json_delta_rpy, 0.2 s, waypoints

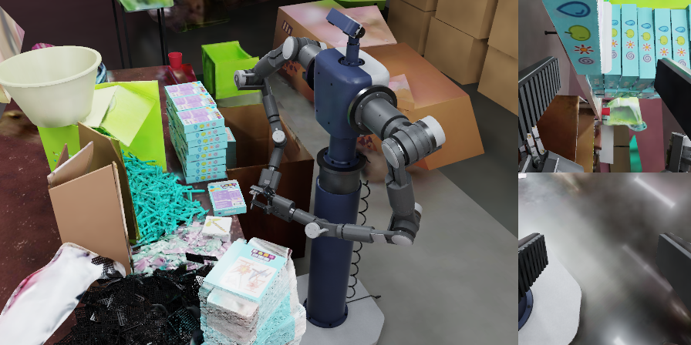R 237 -253 -140, 51 55 -66, 75 -67 1, 72. L 305 -152 43, 54 -84 0, 0 0 100, 64. Camera 869 1473 1329, -28 -78 -56, -94 34 0

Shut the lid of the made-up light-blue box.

{"done": true}
